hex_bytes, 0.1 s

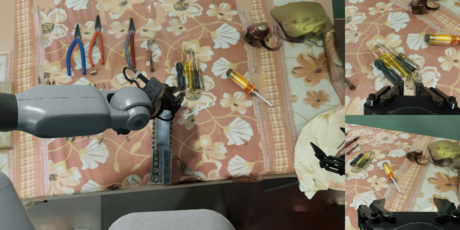R 394 984 200, -35 61 71, 90 1 43, 89. L 26 1085 352, 43 79 43, 75 -4 -67, 19. Camera 1167, 0 97 25, 100 0 0

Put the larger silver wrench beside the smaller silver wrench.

80080080080080080000076C66479E93680F64AC68
